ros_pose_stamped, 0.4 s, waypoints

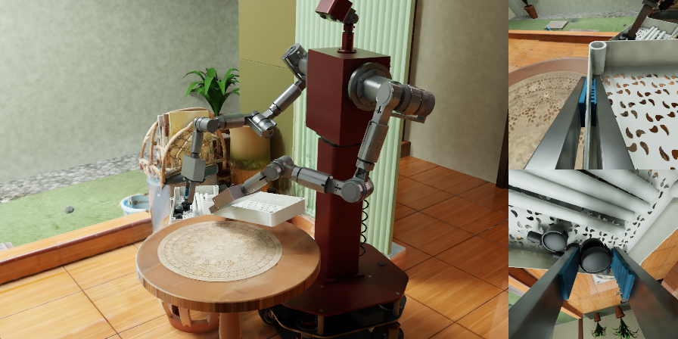R 509 -297 -6, 23 18 -96, -10 98 16, 37. L 489 9 73, 46 -64 -62, -85 -52 -9, 4. Camera 950 1678 847, -32 -88 -34, -94 34 0
right_pose: {position: {x: 0.5089, y: -0.2969, z: -0.0060}, orientation: {x: -0.042, y: 0.989, z: 0.084, w: 0.118}}
right_gripper: {position: 0.0366}
left_pose: {position: {x: 0.4893, y: 0.0086, z: 0.0728}, orientation: {x: 0.774, y: -0.457, z: 0.400, w: 0.176}}
left_gripper: {position: 0.0039}

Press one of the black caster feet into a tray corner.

right_pose: {position: {x: 0.5090, y: -0.2969, z: 0.0002}, orientation: {x: -0.042, y: 0.989, z: 0.084, w: 0.119}}
right_gripper: {position: 0.0000}
left_pose: {position: {x: 0.4893, y: 0.0086, z: 0.0729}, orientation: {x: 0.774, y: -0.458, z: 0.401, w: 0.176}}
left_gripper: {position: 0.0000}
